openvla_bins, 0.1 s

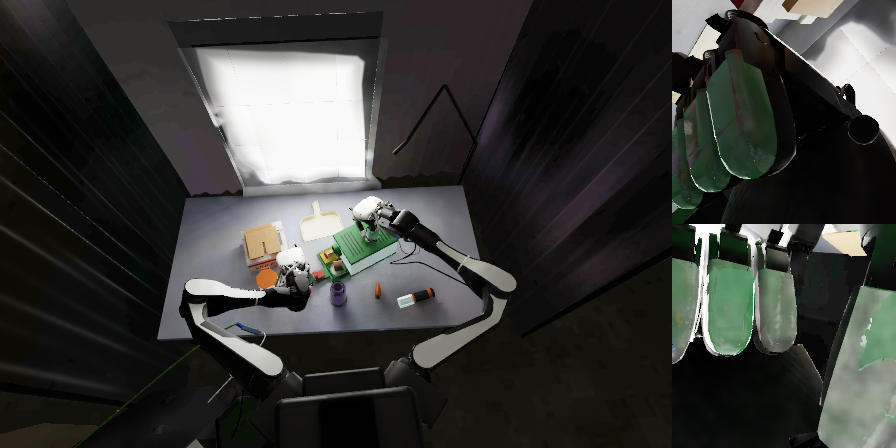R 99 33 1234, -54 71 44, 47 69 -55, 21, tips 48 95 68, 48 48 72, 23 73 8, 36 71 -7, 49 71 -22. L -112 170 1289, 53 18 83, -45 -77 45, 60, tips 25 -115 78, 26 -29 82, 18 -73 13, 35 -70 1, 50 -70 -13. Camera 1280, -2 -51 -86

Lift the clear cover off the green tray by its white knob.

133 129 128 128 128 129 0 128 128 128 128 128 128 128 128 128 128 128 128 128 128 128 128 128 128 128 128 128 174 128 128 128 128 128 128 128 128 128 128 128 128 128 128 128
